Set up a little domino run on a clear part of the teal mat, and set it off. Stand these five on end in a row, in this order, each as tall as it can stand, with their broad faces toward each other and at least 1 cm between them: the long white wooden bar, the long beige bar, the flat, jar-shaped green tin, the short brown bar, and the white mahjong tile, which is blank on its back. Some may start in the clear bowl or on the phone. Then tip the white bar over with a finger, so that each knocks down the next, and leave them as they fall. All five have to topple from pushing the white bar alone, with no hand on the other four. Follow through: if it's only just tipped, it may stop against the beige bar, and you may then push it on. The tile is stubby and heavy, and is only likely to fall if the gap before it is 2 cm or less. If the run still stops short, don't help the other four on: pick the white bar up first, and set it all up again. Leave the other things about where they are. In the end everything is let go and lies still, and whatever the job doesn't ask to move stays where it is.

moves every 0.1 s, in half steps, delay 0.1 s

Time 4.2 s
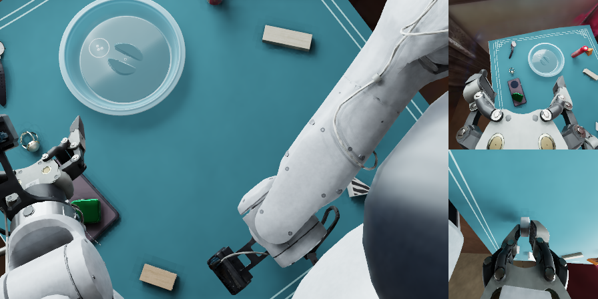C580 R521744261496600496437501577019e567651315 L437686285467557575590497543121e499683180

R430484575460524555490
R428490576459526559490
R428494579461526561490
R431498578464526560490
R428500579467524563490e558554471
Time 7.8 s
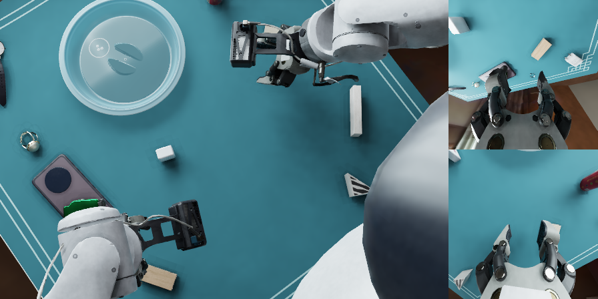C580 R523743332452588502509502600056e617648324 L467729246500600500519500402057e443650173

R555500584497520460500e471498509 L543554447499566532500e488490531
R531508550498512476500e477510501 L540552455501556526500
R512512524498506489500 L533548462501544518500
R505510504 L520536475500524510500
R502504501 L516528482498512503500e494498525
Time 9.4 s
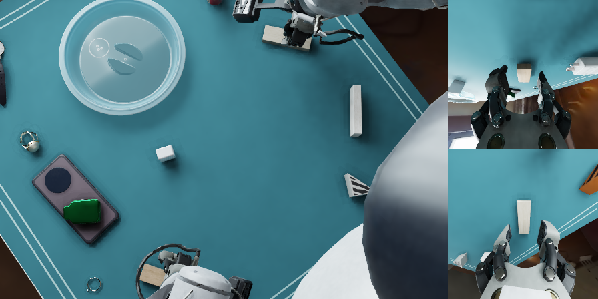C580 R533743347477597505521500598056e612646326 L476751234476597508469500405057e441650184

L499508502499500502460
L500504500500500500460
L500500500500500500460
L498500499500500500472
L498500499500500500473
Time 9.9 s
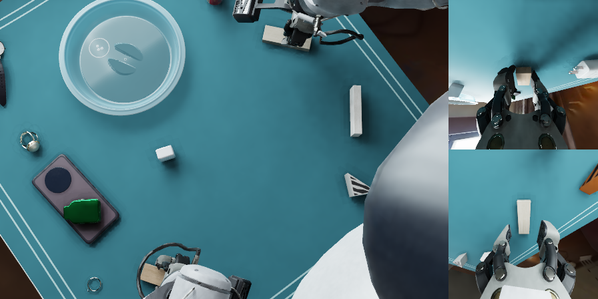C580 R533743347477597505521500598056e612646326 L476753234475597508468500405029e441650187

L498500499500500500473
L498492499498498496490
L500484500496496495490
L500472510497486488490e481466513
L501464518495476479490e475456514
L495464534497464470490
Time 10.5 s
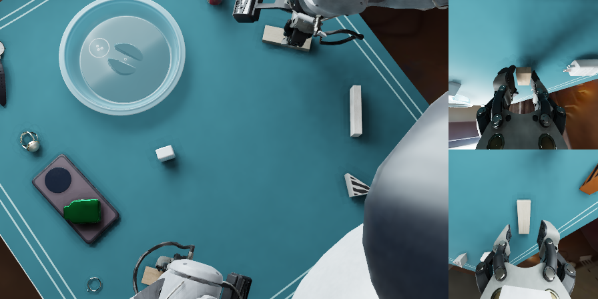C580 R533743347477597505521500598056e612646326 L477750234483598503476498403029e439647187

L497470542499450464490
L494478552503442462490
L496484554505438459490
L496486554509438460490
L495488551513438462490
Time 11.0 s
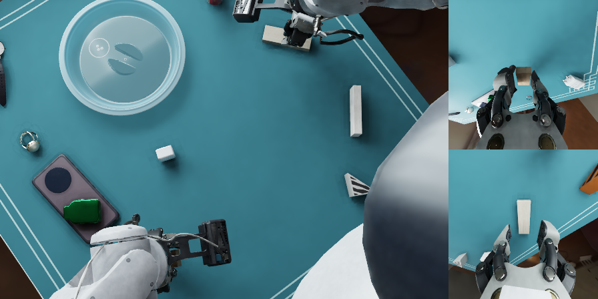C580 R533743347477597505521500598056e612646326 L478744245518598503522499403029e436640184

L498490548517436463490
L497490545521436464490
L499492542525438466490
L499492542528440468490
L502492541532440474490
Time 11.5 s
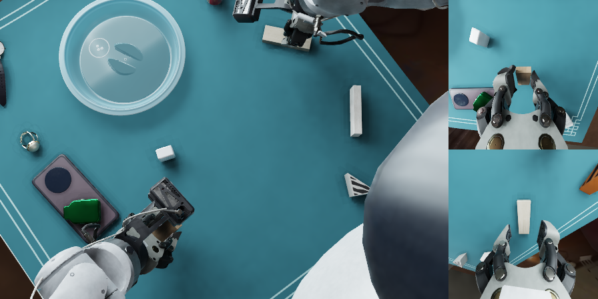C580 R533743347477597505521500598056e612646326 L478740258538584540572500431029e437639174

L502492541534438477490
L507492537537440480490
L510492537539440481490
L513494539539442487490
L512494541540442492490
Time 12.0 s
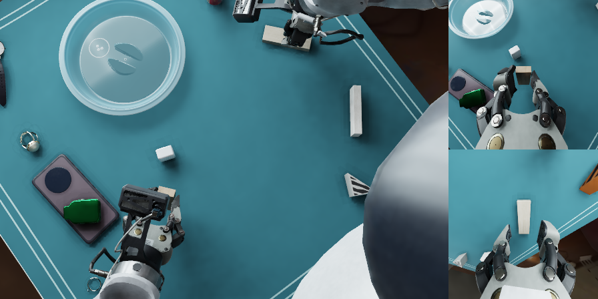C580 R533743347477597505521500598056e612646326 L477737270515556582598501481029e444647168

L513502539538446495490e578596502
L511514535533452499490e593598508
L504528528524462500490
L502536524517472500490
L495530516509484501490
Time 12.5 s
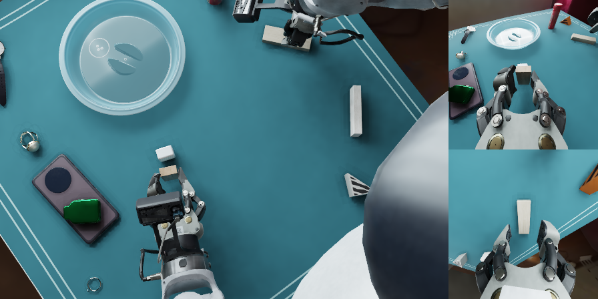C580 R533743347477597505521500598056e612646326 L478739279478529593597500523029e461667170

L497520510504492501490
L496510505
L500504503
L502500501
hold
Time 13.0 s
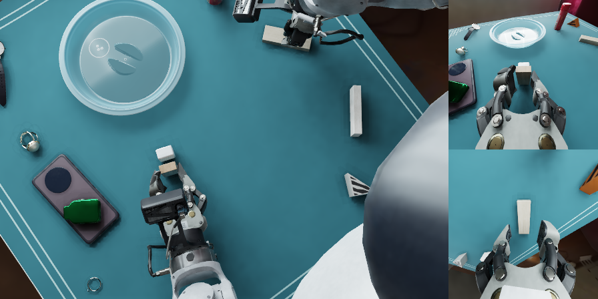C580 R533743347477597505521500598056e612646326 L478743281473526593596500528029e467672173

hold
R500510500 L500502500
R501522498 L498504499
R501538496 L500506497502498501490
R501548496498500499500
R500538497 L503502500500500500527
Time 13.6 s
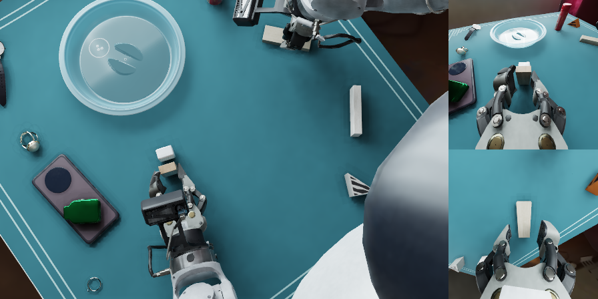C580 R533749346477597505522500598056e610648325 L478744281472525593596500529029e468673173

R498524499 L500500500500500500527
R498510499500500500460 L500494493500500500522
R500504500500500500460 L502488487500500500506
R500500500500500500460 L502482477494506498500
R499500502500500500471 L500478470488514496500
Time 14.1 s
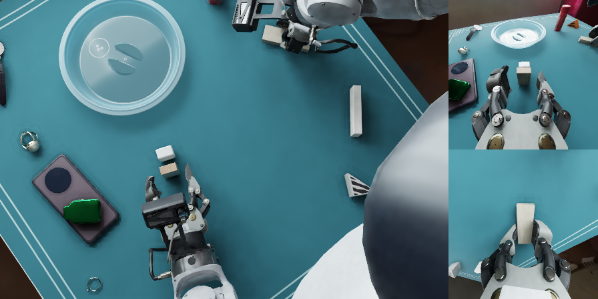C580 R533753346478597504522501598029e608650325 L478742279472526593596500529054e466671172

R500492500500500500471 L488478469478528496514
R500484500502498501471 L479482475471540496514
R493472485502488501490 L461484482463548500509
R488466472503480500490 L455490487458554504500
R474470437500462500490 L446490493457556508500
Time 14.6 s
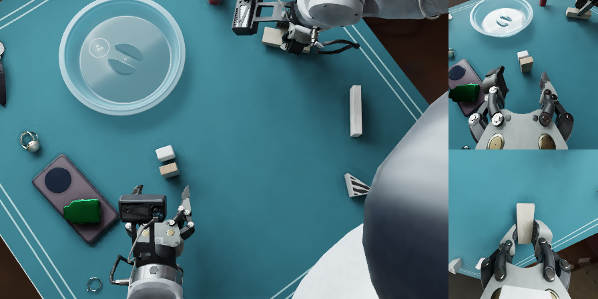C580 R532750344478597503516501599029e608649325 L475740272504551586600498496068e448654167

R465476413500448500490 L443490493458554514500
R455486388500436500490 L442490495459554519500e470464528
R447492372499430502490e463520493 L442492495462554522500e479480539
R447496365499428502490e454528489 L441490499464552526500
R447498362498430503490 L446492500466554530500
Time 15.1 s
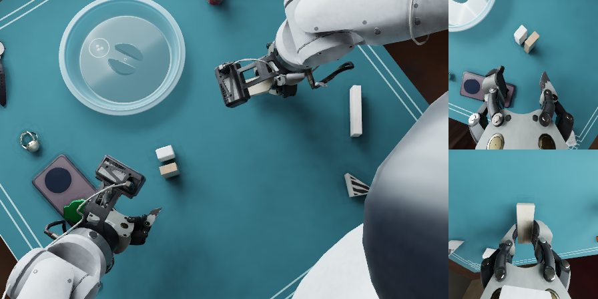C580 R523746320480598492465500594029e603649325 L463739268531582548585498447068e438642174

R451504370499432502490 L448492500469556532500
R453508382499436502490 L450496498471554536500
R462512413499450502490 L451496499475554538500
R472516440500462500490 L455496497478556541500
R486518472501478498490 L455498494482554541500
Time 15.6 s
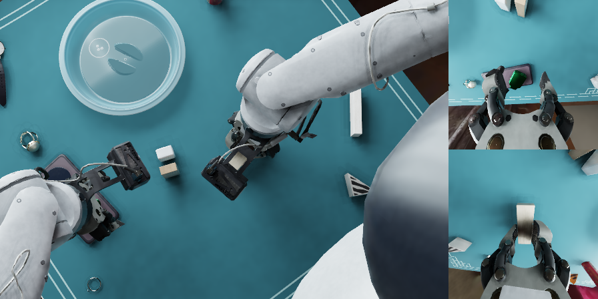C580 R512749293486597481422501563029e588654322 L451738266516598509549499413068e436640190

R492516487500490500490e489514487 L458500494485554541500
R498510499e502512494 L468508494490544535500
L476512495494534528500e495478531
L487514493497522518500e493474530
L491512499499514509500
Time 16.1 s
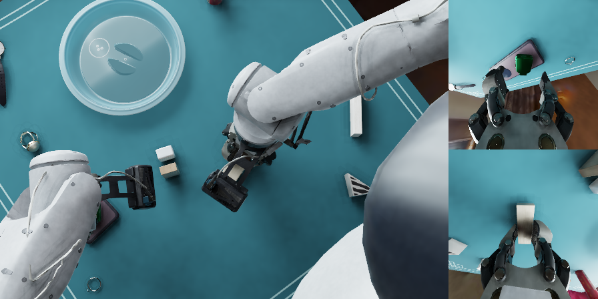C580 R511751291488597481418501557029e585656320 L442740264487599498513500401068e435639199

L496508499499504504500
hold
hold
hold
hold
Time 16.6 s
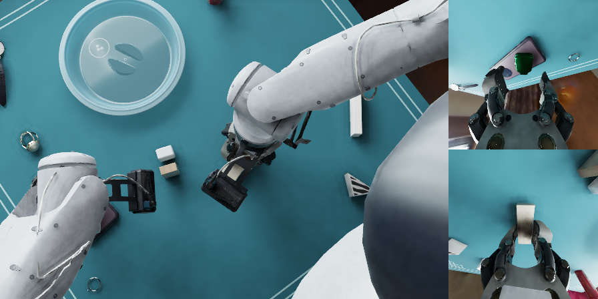C580 R511751291488597481418501557029e585656320 L441741264483599498509500400068e435637201

R500504503 L501512498
R500508503502500501490 L500522500
R502508501 L501540498
R502508497 L501552498e509504536
R501504498500500500526 L502542494e504494535
R500502500500500500526 L495520496
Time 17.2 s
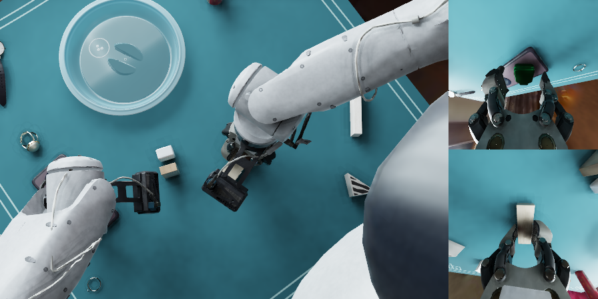C580 R511752291487597481418500557031e585656320 L442749264484599498510500400068e437639205

R500492500500500500522 L496506502499502502460
R502482501500498500506 L499502502498502499460
R518466506504494498500 L499500502498500499460e498484516
R534456515508490496500 L497500500500500500460e497480518
R568458522515480493487 L497490500501500498460
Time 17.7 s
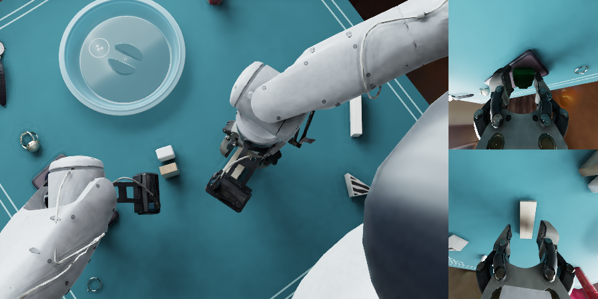C580 R513748291489598482416500554054e588654321 L442751264484599498509499400043e437637208

R596462531523470489487 L498482499501498496460
R623472538528464486491 L506470502503486485490
R634476540531460488500e581470517 L514464505505478476490e485464489
R641482541533460489500e593470511 L521466508509464467490e484466481
R641486538530462492500 L529470508511456461490
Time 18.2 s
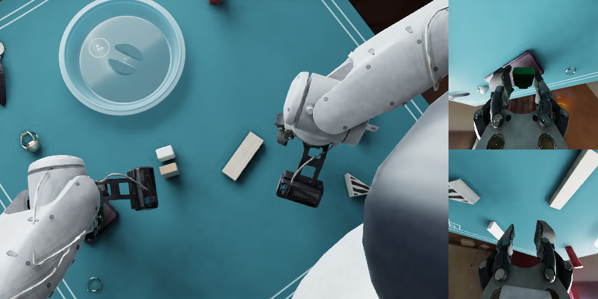C580 R538740300500600505403499526042e601646327 L445746264498600499520499402043e435633205

R619494530525468493500 L538478505516448457490
R601502524521476495500 L543484509521442458490
R562508513512486497500 L548490502525442459490
R540512502505494496500e508484503 L549490504529442460490
R513506499e489484509 L550490499531442464490
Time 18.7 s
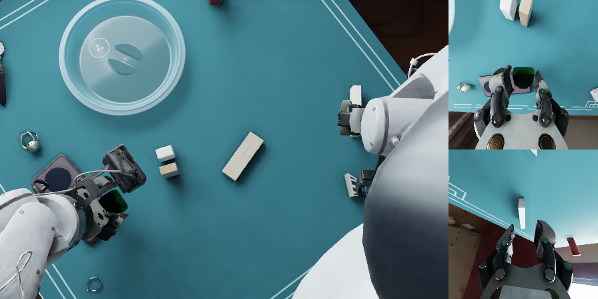C580 R561739306501597523400500503042e618641326 L456741267530592525563501423043e433632192

L549492501535442469490
L552492500538444471490
L554492497542444473490
L555492496542444479490e529544450
Re486486509 L557496492542444483490e537562463
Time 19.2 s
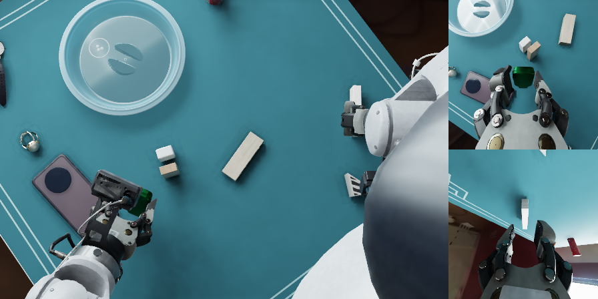C580 R562740306501597524400500502042e616640327 L467738269525565572594502465043e437638175

Re483484510 L556496494544444487490
L562498496546446491490
L552508500541452498490
L545520503534458500490
L525530510525468503490
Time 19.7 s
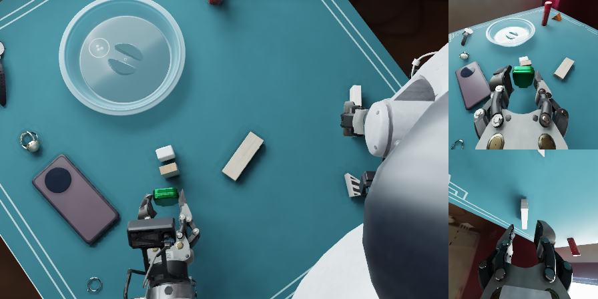C580 R561740306501597524400500502042e614638328 L478736270487528595599501514043e450658171

Re487486508 L515538513516478502490
Re485486507 L501530513510486503490
L501522508506492502490e537526507
L499510504
L500502503
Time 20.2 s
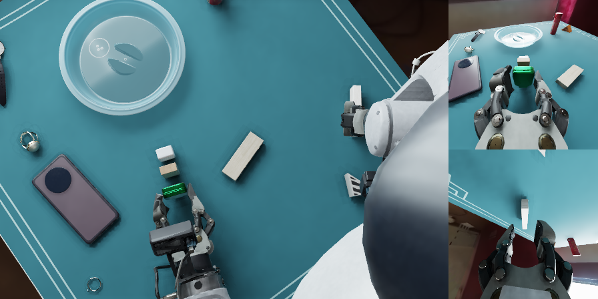C580 R562740306501597524400500502042e613637329 L480743272472516595596500528043e465671174

L502500504
L502500504
L502498504
hold
hold
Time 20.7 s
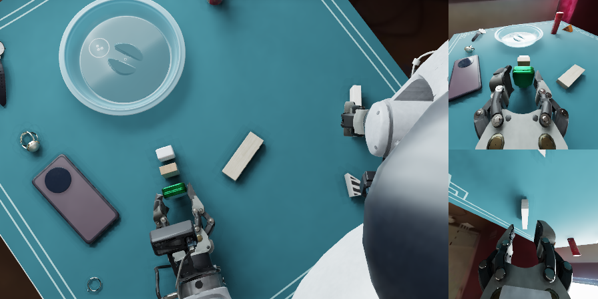C580 R562740306501597524400500502042e612637329 L480743272472516594596500529043e466672174

hold
hold
L502504501
L503508500
L501508498
L501506498497500500490
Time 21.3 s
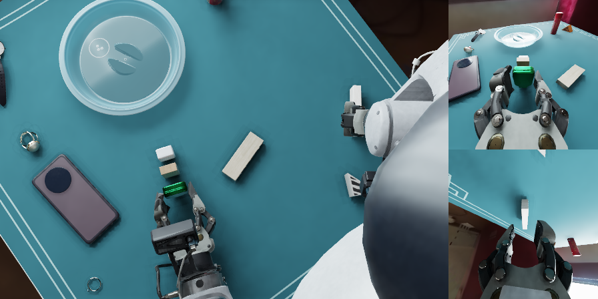C580 R562740306501597524400500502042e612637329 L481743273472516595596500529043e466672174

L501504498497500500525
L501502498498500499525
L501496491500500500522
L505490484500500500505
L505480476491504499500
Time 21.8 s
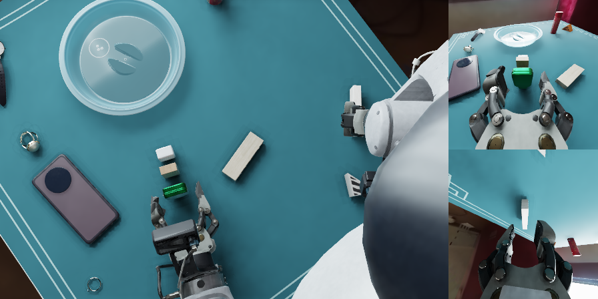C580 R562740306501597524400500502042e612637329 L481743272472516594596500529066e464671174

L506474472484510495500
L498468486469518492491
L493468500455526490491
L488462521446532493494e410404504
L486466532439536495500e426410520
